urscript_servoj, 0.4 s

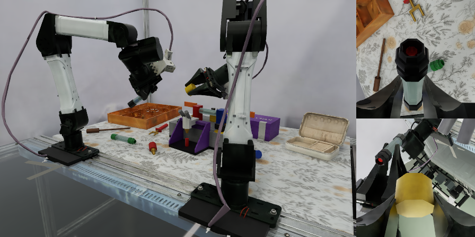R joints 20 97 83 -63 -54 50, 243 -48 234, -15 81 -56, -45 -57 -69, 35. L joints -71 82 74 -70 -45 -26, 185 116 209, 74 12 -66, -38 -74 -56, 21. Camera -482 -471 350, 81 53 -26, 55 -84 -1
servoj([0.3552, 1.6985, 1.4436, -1.0937, -0.9495, 0.8683]) # right
rq_move(159) # right
servoj([-1.2368, 1.4287, 1.2878, -1.2250, -0.7848, -0.4454]) # left
rq_move(197) # left

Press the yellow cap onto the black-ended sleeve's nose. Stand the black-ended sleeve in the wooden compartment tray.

servoj([0.3619, 1.6719, 1.4471, -1.0854, -1.0207, 0.8543]) # right
rq_move(255) # right
servoj([-1.2983, 1.5086, 1.2769, -0.9465, -0.9562, -0.1698]) # left
rq_move(255) # left
